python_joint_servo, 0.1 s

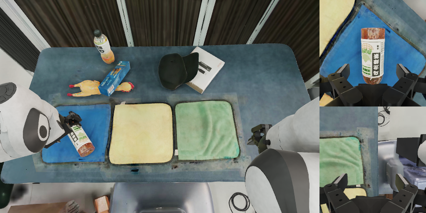R joints 1 -40 -1 -154 1 112 45, 323 -246 298, -4 2 -100, -100 1 5, 85. L joints 5 0 12 -146 0 146 111, 433 376 133, 0 0 -100, -65 76 0, 85. Camera 241 -10 832, 40 4 -91, 3 -100 -3
right.servo_j([0.014, -0.692, -0.014, -2.686, 0.014, 1.951, 0.791])
right.gripper.move(0.085)
left.servo_j([0.079, -0.008, 0.204, -2.554, -0.001, 2.544, 1.937])
left.gripper.move(0.085)

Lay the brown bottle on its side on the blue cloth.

left.servo_j([0.080, -0.015, 0.204, -2.553, -0.003, 2.538, 1.941])
